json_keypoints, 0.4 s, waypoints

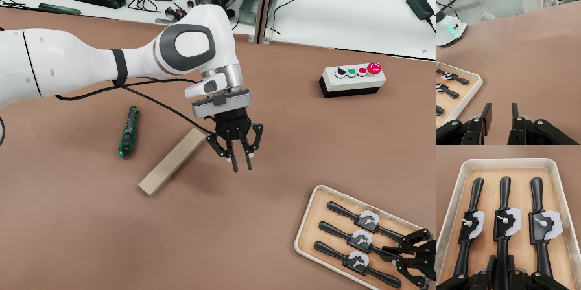R 317 -379 22, 13 57 -81, 97 -26 -3, 19. L 438 -2 133, -72 -36 -59, -24 93 -28, 30. Camera 158 5 771, 45 8 -89, 17 -98 0
{"right": {"points": [302.2, -447.5, 119.6, 298.3, -374.1, 22.7, 336.4, -384.2, 21.6]}, "left": {"points": [524.2, 41.8, 204.3, 432.0, 21.1, 126.3, 444.0, -25.0, 140.1]}}

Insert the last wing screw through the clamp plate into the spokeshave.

{"right": {"points": [301.8, -446.9, 118.7, 293.2, -372.5, 21.7, 341.4, -385.3, 20.4]}, "left": {"points": [524.3, 41.8, 204.3, 432.0, 21.3, 126.3, 444.1, -25.2, 140.1]}}
